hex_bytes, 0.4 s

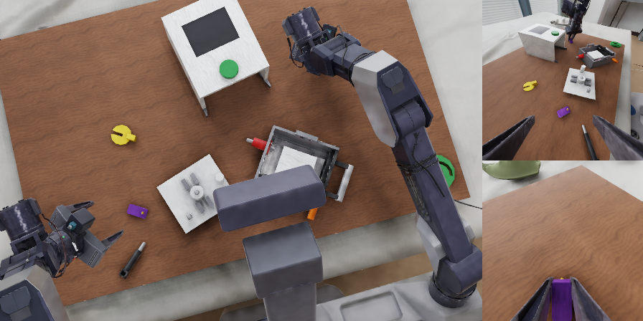R 176 1297 438, 13 93 35, 94 0 -35, 21. L -262 1152 59, 46 79 41, 73 -7 -68, 77. Camera 1342, 0 99 15, 100 0 0

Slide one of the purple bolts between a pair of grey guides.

84D7E669F96473982BFFF87681A84469588359C373
